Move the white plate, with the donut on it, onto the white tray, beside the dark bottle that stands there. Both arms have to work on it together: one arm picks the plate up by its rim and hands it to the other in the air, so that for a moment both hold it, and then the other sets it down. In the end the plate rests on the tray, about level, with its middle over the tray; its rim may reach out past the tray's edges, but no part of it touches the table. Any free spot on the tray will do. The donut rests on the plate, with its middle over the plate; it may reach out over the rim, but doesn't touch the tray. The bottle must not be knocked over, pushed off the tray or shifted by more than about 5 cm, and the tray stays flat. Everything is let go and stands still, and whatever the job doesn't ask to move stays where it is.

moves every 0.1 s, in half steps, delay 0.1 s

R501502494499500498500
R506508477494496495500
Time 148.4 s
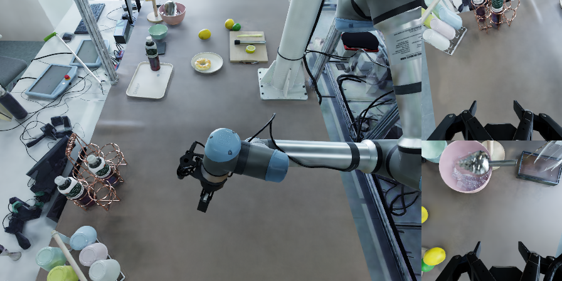C555 R480712744497600502478497597088 L495693330486599502531503595088

R513516448487492487500
R520526413478488479500
R529532376469484473500
R537536339461482464500
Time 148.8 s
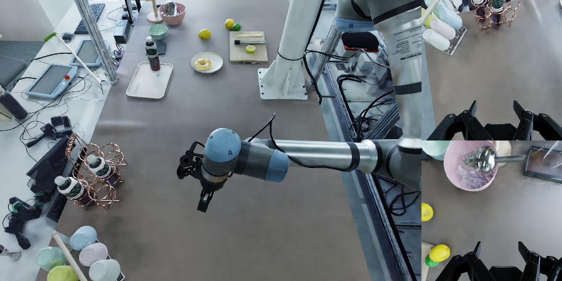C555 R482715737503600496475505597088 L495693330486599502531503595088

R545536304451480461500
R549532275443480456500
R550524247436482457500
R537514300449488467500
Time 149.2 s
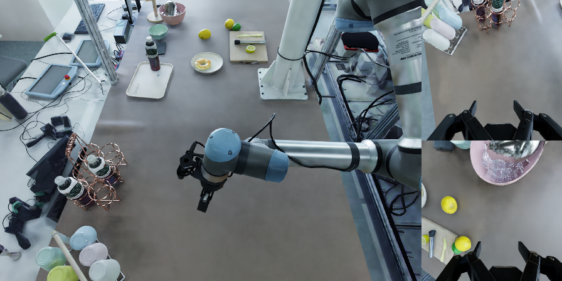C555 R488719713521595477470529591088 L495693330486599502531503595088

R535508286447492469500
R532502272444496471500
R527498243436500471500
R520496292449502479500
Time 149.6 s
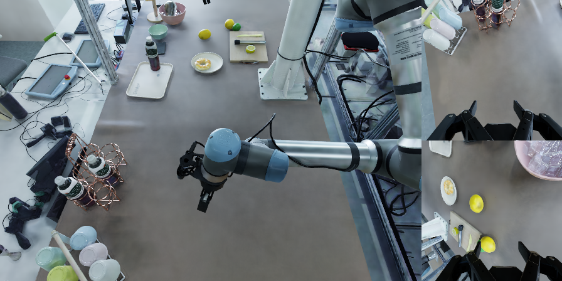C555 R493721687535583457472553580088 L495693330486599502531503595088

R510492282448508480500
R501494276450514484500
R493496257449520486500
R485502248450526491500
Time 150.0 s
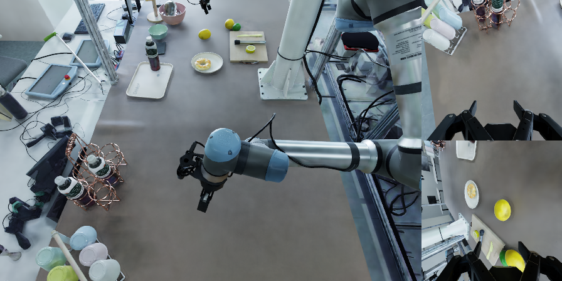C555 R494720660539568438481572567088 L495693330486599502531503595088

R477510254456530496500
R470518269464534501500
R467528290473534506500
R465534315481534511500
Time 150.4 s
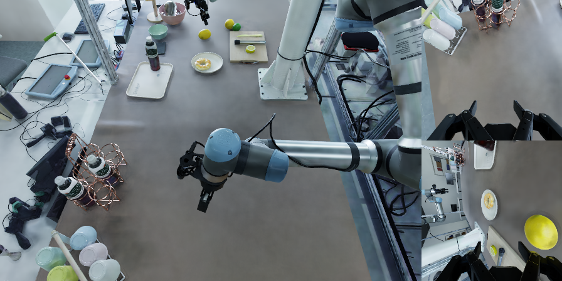C555 R492721630532554422490583554088 L495693330486599502531503595088

R468540340489532512500
R472542367495530513500
R477540392499524513500
R482534418501520512500
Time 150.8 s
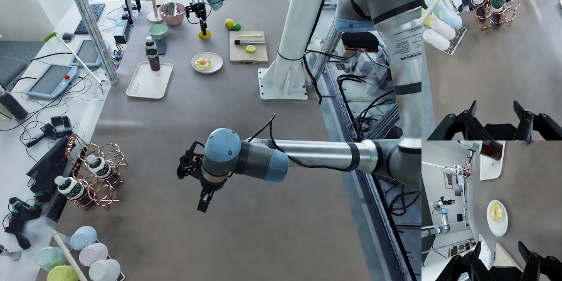C555 R488726612518552416493585551088 L495693330486599502531503595088

R488526443501514509500
R492516464502508506500
R495508479
R498504487
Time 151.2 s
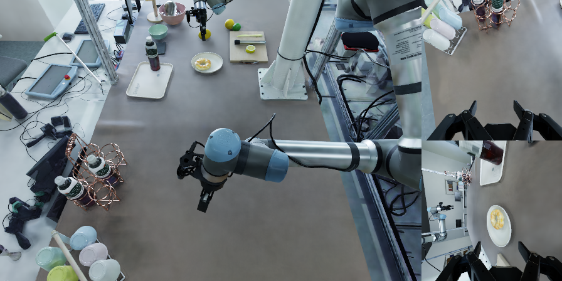C555 R486729606512553416493585552088 L495693330486599502531503595088

R500500493
R499500496
hold
hold
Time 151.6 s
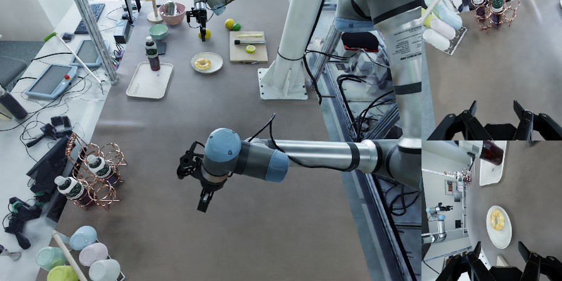C555 R486729605511553416493585553088 L495693330486599502531503595088

hold
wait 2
R501512497500500500460 L500500500500500500460
R502522496502500499460 L500500500500500500460
R501534494503500501460 L500500500500500500460
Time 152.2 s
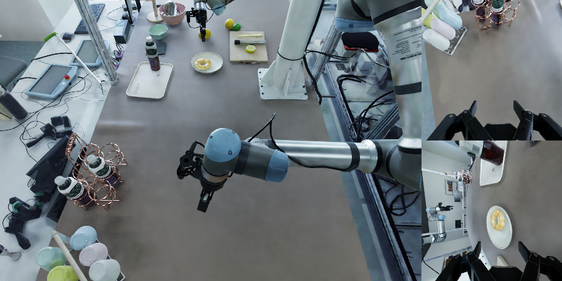C555 R486730604511553416493585553088 L495693330486599502531503595088

R501544494
R501546494504502499460 L500500500500500500460
R501548494504502499460 L500500500500500500467
R502550492504502499471 L500500500500500500482
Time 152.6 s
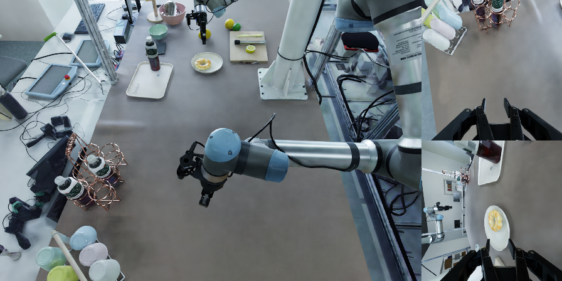C555 R486734603511554417492584554048 L495693330486599502531503595048

R502550492504500499471 L500500500500500500482
R502548492504500499480 L500500500500500500486
R502544492506500501493 L500500500500500500495
R502540492
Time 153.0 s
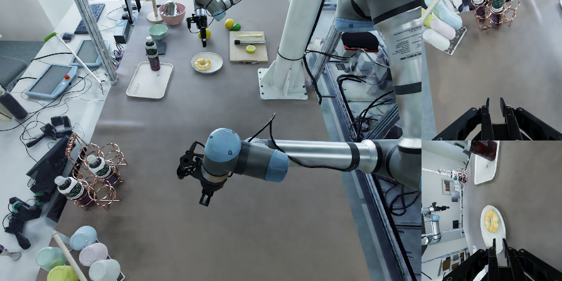C555 R487740602511556418493583555020 L495693330486599502531503595030

R502538492
R502534492506500501500
R500526493
R500524493
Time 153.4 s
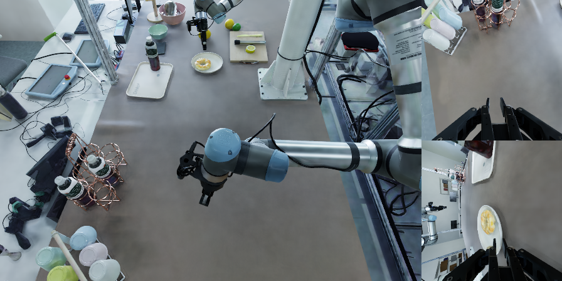C555 R487744601511557419492582557019 L495693330486599502531503595030

R502520492
R502520492504500499500
R502520492
R501516494
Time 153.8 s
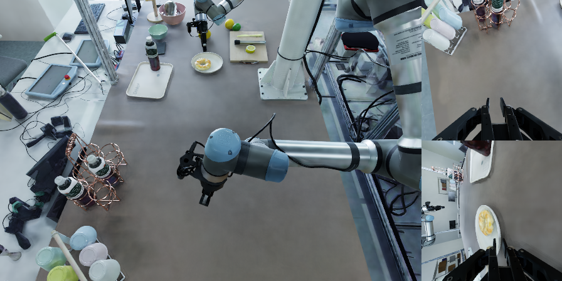C555 R487746600511558419492581558019 L495693330486599502531503595030

R501512494
R500510493
R502510492
R502510492
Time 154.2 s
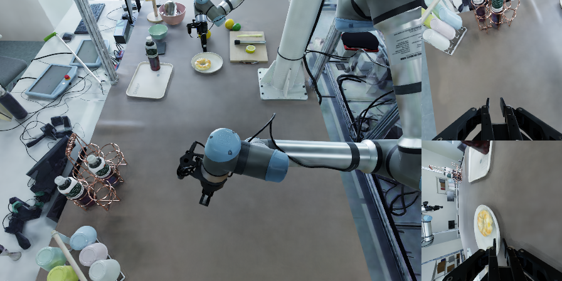C555 R487747599511559420492581558019 L495693330486599502531503595030

R502510492
R502508492
R501508494
R501508494
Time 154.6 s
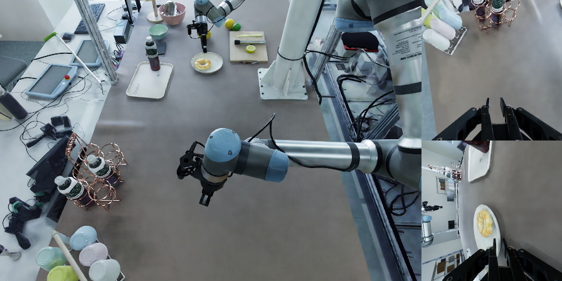C555 R487748597511559420492581558019 L495693330486599502531503595030

R501508494
R501508494
R501506494
R501506494
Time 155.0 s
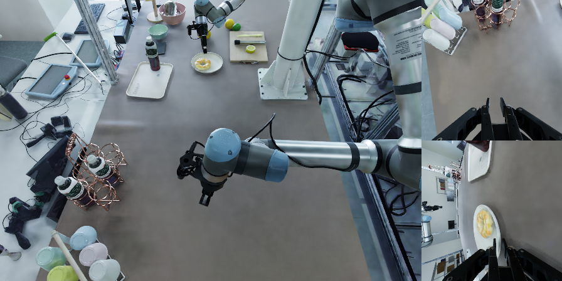C555 R487749597511559420492581558019 L495693330486599502531503595030

R501506494
R501506494
R501508494
R502508496
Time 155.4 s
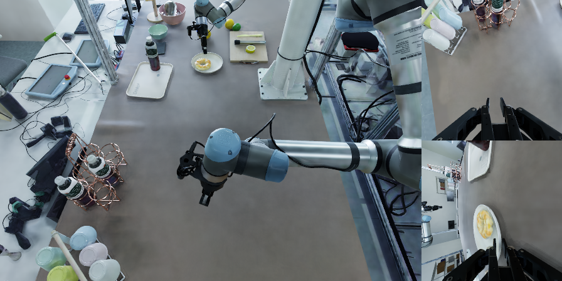C555 R487749596511559420492581558019 L495693330486599502531503595030

R501506497
R500504500
hold
hold
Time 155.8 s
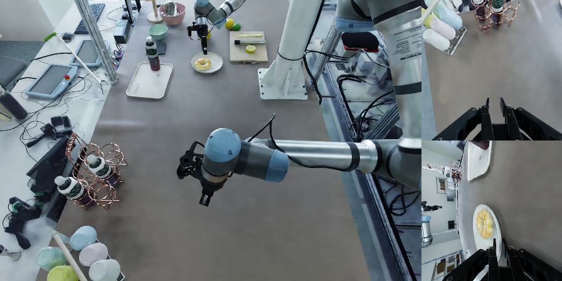C555 R487750595511559420492581558019 L495693330486599502531503595030

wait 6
R500500500500500500481
R500500500500500500481
R500500500500500500481
hold
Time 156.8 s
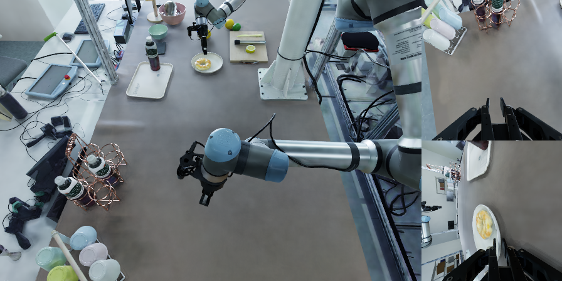C555 R487750595511559420492581559007 L495693330486599502531503595030

R502496499500500500492
R502494499500500500493
R502482499500500500493
R501470497
R500460500
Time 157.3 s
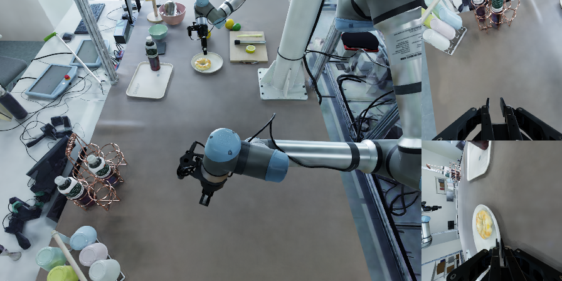C555 R488749595511559420492581559007 L495693330486599502531503595030

R498454501
R498450501
R498450501
R498448501
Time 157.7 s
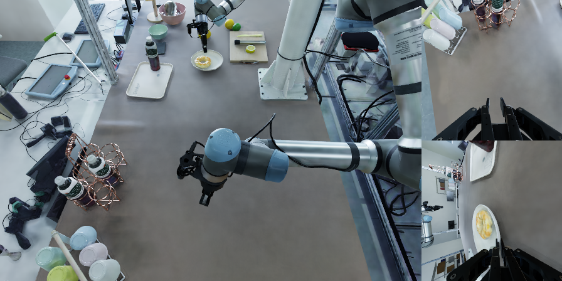C555 R488744595511559420492581559007 L495693330486599502531503595030

R498460501
R499472503
R499482503
R501490502
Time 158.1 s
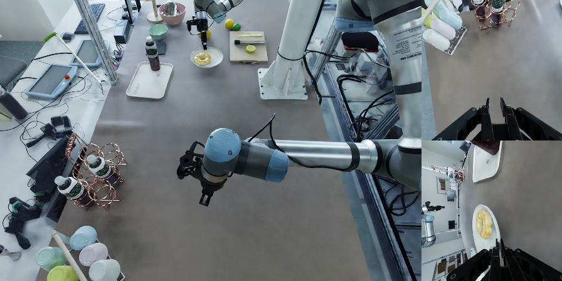C555 R487739595511559420492581559007 L495693330486599502531503595030

R500494500
R500496500
hold
hold
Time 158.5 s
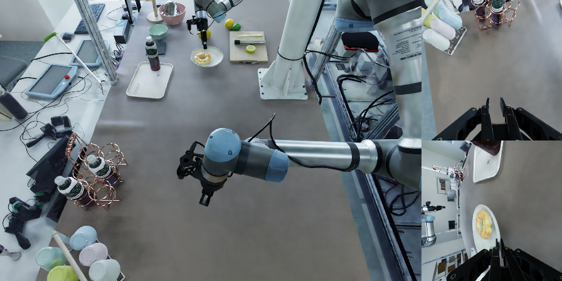C555 R488739595511559420492581559007 L495693330486599502531503595030

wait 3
R477500477500508500493
R417498418500524500493
R341490340502548499493
R354492351502544499493
R306474296500560500493
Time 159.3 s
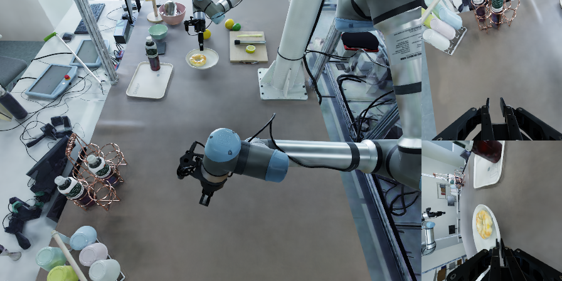C555 R476738584502559419499581559007 L495693330486599502531503595030

R352476342500546500493
R326456307498558501493
R324440301498562501493
R361448341498550501493
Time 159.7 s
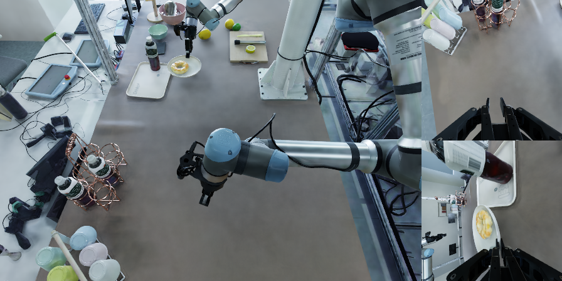C555 R456734563484559421512581558007 L495693330486599502531503595030

R388450366498542501493
R431466414498526501493
R461480447500516500493
R480490470500508500493
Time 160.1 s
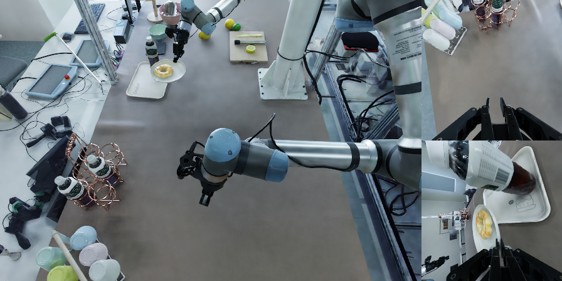C555 R443728548470558424521581554007 L495693330486599502531503595030

R491496484
R496500491
R498502494
R501502497
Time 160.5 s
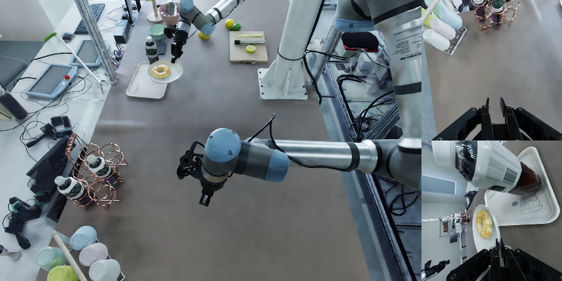C555 R441728546469559425522581554007 L495693330486599502531503595030

hold
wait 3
L489502505498506501500
L455512519491524504500
L404528547480550509500
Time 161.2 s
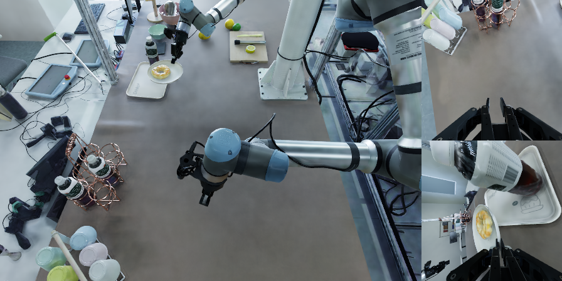C555 R442728546469559425522581554007 L494693330486599501533503594030

L344548590470582516500
L287570653460612523500
L321560638466594521500
L292576706463614528500
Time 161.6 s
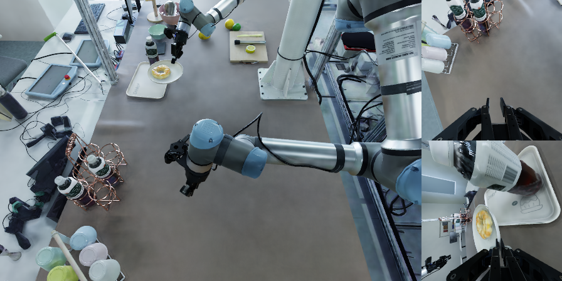C555 R442728546469559425522581554007 L475699341478597495562518576030

L348558667474584523500
L324574749473606531500
L370558703481582525500
L355576801481604535500
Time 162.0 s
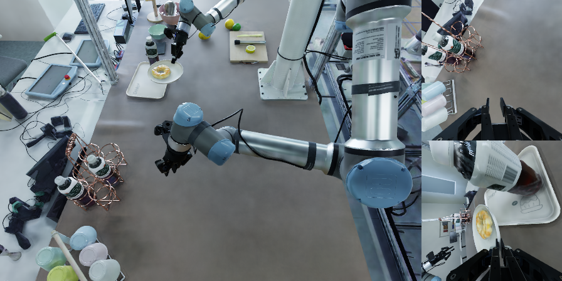C555 R442728546469559425522581554007 L454707365466594494584533543030

L395558742486580529500
L427544686490560521500
L429556774492578530500
L449544719494560523500
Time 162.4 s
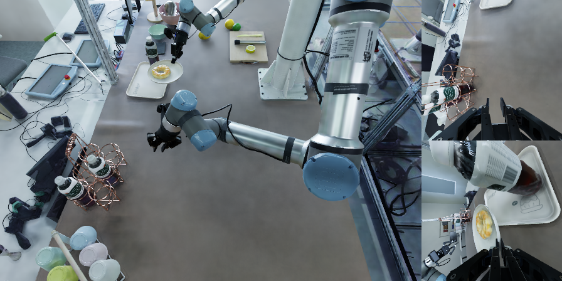C555 R442728546469559425522581554007 L442714393455589502589545512030

L455556841496584539500
L472544777497566531500
L485532714500550524500
L508534788503562532500
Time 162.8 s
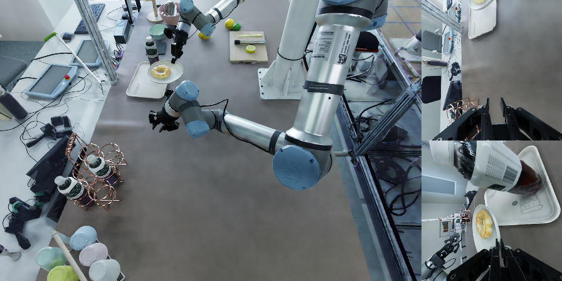C555 R442728546469559425522581554007 L436720427446583516581556485030

L513524727505548525500
L541526821509564535500
L539518755508548529500
L569514809512556535500
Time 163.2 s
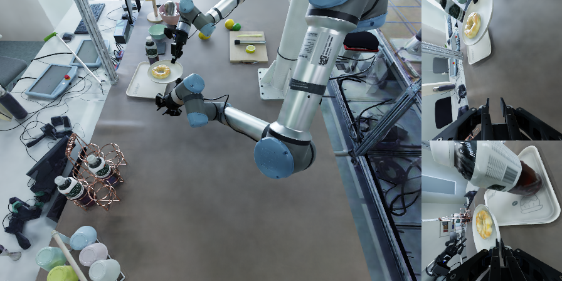C555 R442728546469559425522581554007 L438723458442575531569566469030

L559508734511540526500
L582502757515544529500
L590496744516540528500
L574494689512530521500
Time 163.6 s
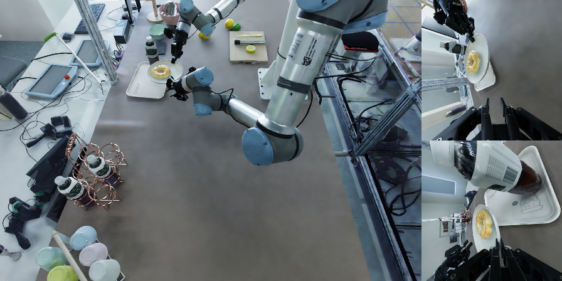C555 R442728546469559425522581554007 L446724489440566545554575461030

L561494649511522516500
L540494594507514510500
L526496555505508507500
L513498530502504503500
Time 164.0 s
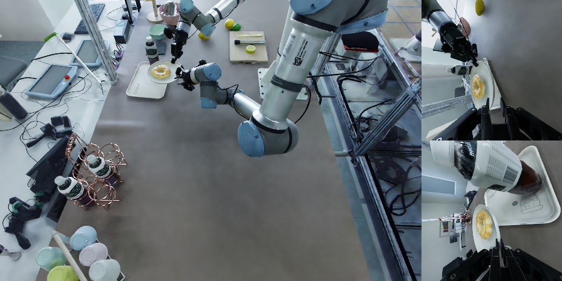C555 R442728546469559425522581554007 L453723506441560553545580460030

L509500516
L503500508
L503500505
hold
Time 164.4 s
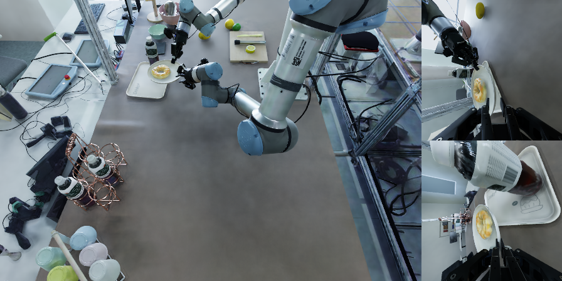C555 R442728546469559425522581554007 L454723508440560554544580460030

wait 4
L488514508
L471538525
L462550533498500501500
L466544528
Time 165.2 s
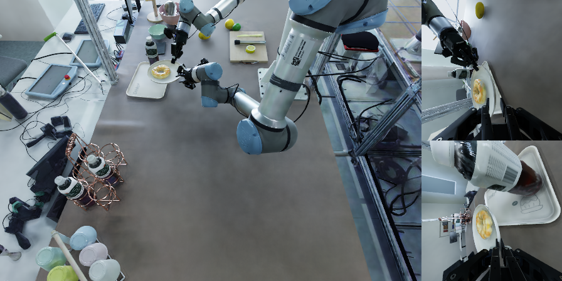C555 R442728546469559425522581554007 L453726510440559554544580460030

L475530520
L484516511
L491508504
L494502502
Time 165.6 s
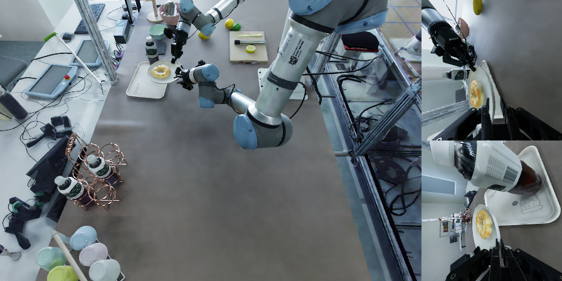C555 R442728546469559425522581554007 L450730512440560554544580459030

hold
L499496496
L501496497
L502496496
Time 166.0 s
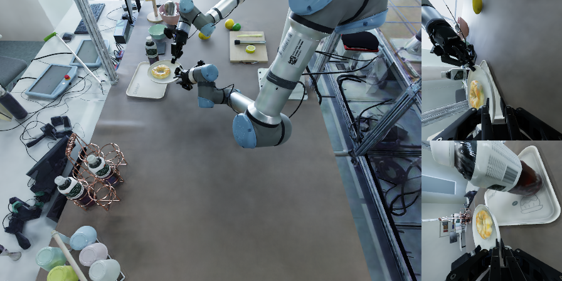C555 R442728546469559425522581554007 L449730513440560554544580459030

L503496498
hold
hold
hold
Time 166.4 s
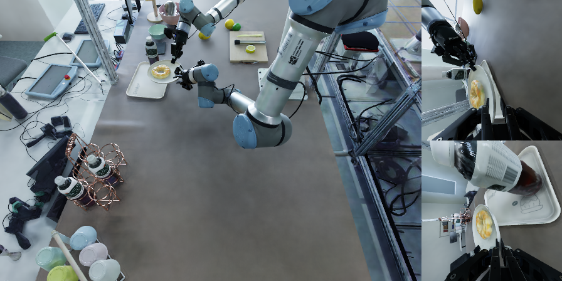C555 R442728546469559425522581554007 L450729512440559554544580459030

hold
hold
L500502500499500498470
L500502500499500498470
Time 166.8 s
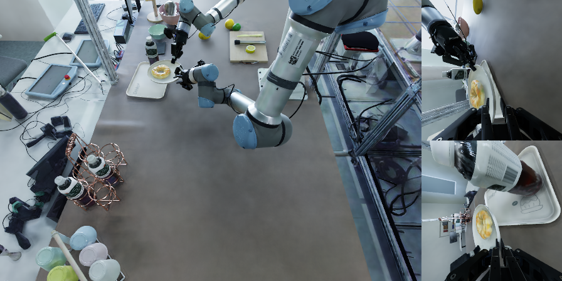C555 R442728546469559425522581554007 L450729512440560554544580459030

L500502500500500500470
L498500501
L498498501500500500479
L498498501500500500493
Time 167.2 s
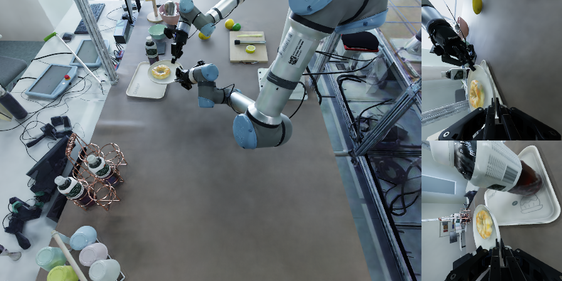C555 R442728546469559425522581554007 L450730512440560553544580459007

L498498501500500500493
L498498501500500500493
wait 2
R502500499500500500528
R502500499500500500528
R502498499500500500528
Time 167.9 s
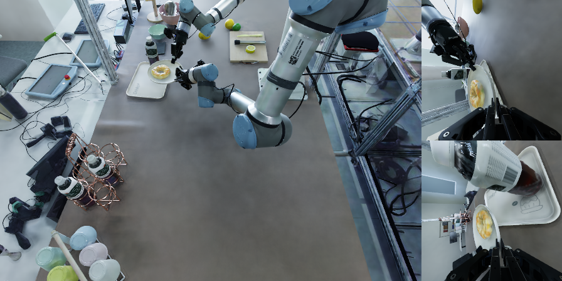C555 R442728546469559425522581554007 L450729512440560553544580459007

R501498502500500500528
R505490511500500500519
R509484520500500500505
R513480530
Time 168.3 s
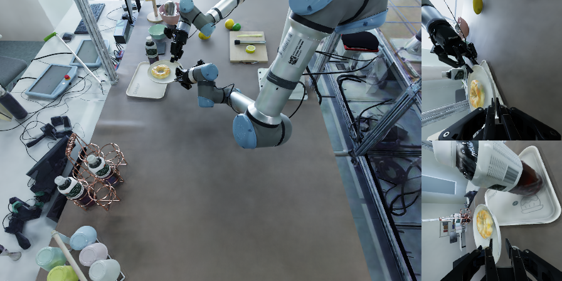C555 R442727546469559425522581554035 L450729512440560553544580459007

R512474535
R514472539
R513472540
R514472541
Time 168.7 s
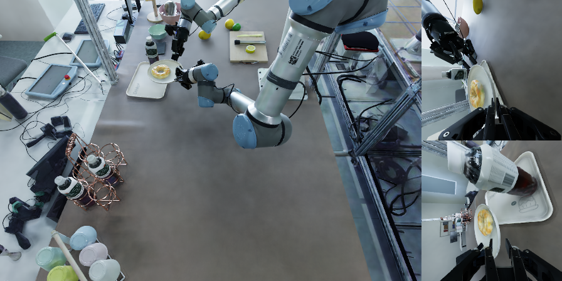C555 R444724550469559425522581554035 L450729512440560553544580459007

R511478534
R507484524
R503490515
R501494509
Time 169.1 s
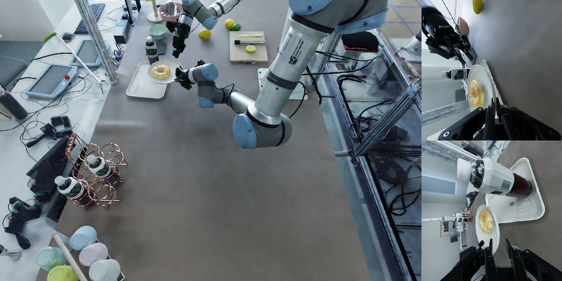C555 R445722554469559425522581554035 L450729512440560553544580459007

R499498506
R501500504
R499500503
hold
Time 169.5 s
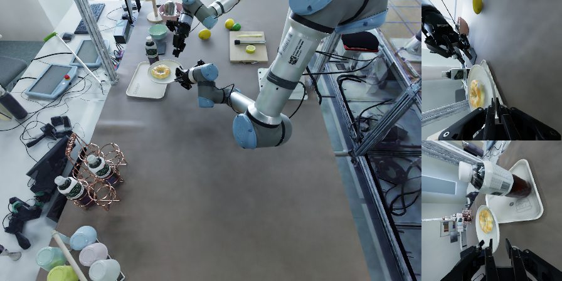C555 R445721555469559425522581554035 L450729512440560553544580459007

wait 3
L487510506500494500493
L453534520499476496493
L411562540501452494493
L375582554500428493493
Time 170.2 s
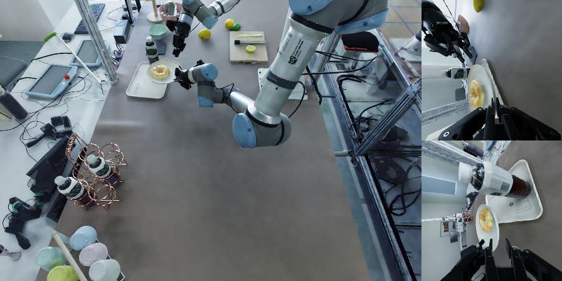C555 R445721555469559425522581554035 L446731513438560550547580462007

L358584566501414497493
L366570566501414502493
L395548555501430504493
L431528538501452504493
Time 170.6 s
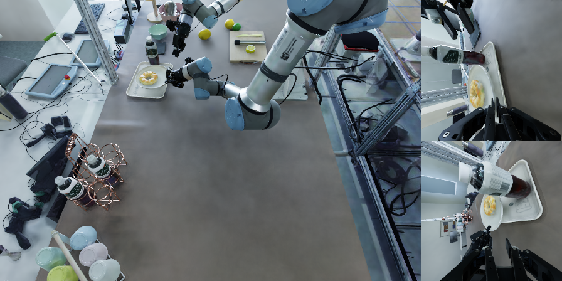C555 R445721555469559425522581554035 L430741521426561527558579480007

L460514523501472504493
L481508511499484503493
L492504506501492502493
L497502502
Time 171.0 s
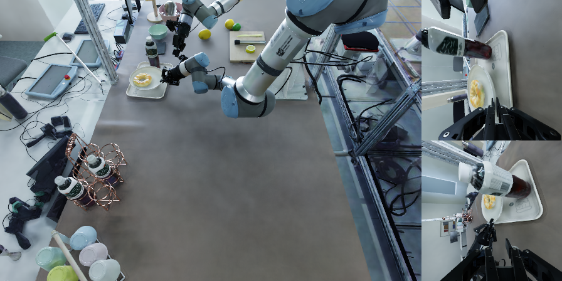C555 R445721555469559425522581554035 L425743523422560518558580487007

hold
hold
hold
hold
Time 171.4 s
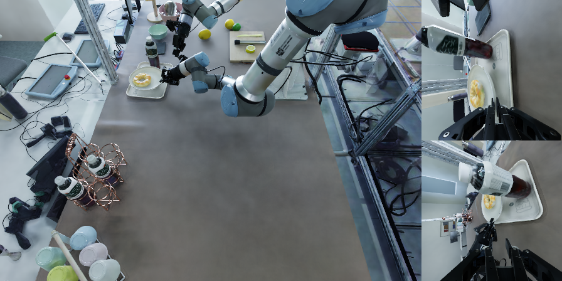C555 R445721555469559425522581554035 L425743524422560517558580488007

hold
L500504500499502498493
L500508500
L500512500499502496493
L498512501498500494493
L498512501
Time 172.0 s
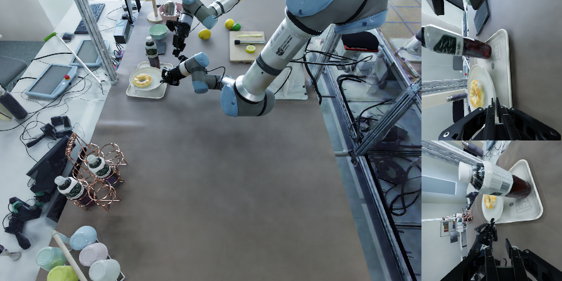C555 R445721555469559425522581554035 L425744524422561518559580488007

L497510499
L496508498499500496493
L495508496
L495508496
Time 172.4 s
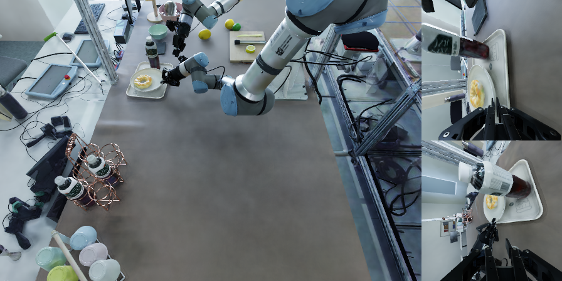C555 R445721555469559425522581554035 L426746524424562517561578487007

L493506497499500496493
L494506499
L494504499
L494506499
